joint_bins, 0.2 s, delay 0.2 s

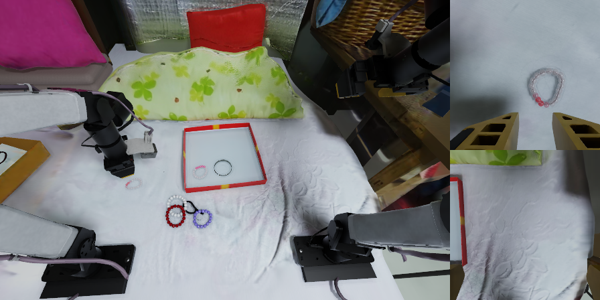R joints -12 77 97 -83 -6 -12, 278 -353 309, 47 0 -88, 1 -100 1, 94. L joints -11 87 55 -59 0 57, 239 265 68, -1 2 -100, -93 -38 1, 24. Camera -75 -1 556, 61 -6 -79, -5 -100 3

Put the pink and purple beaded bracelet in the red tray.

128 128 128 128 128 128 255 128 129 129 127 128 128 68
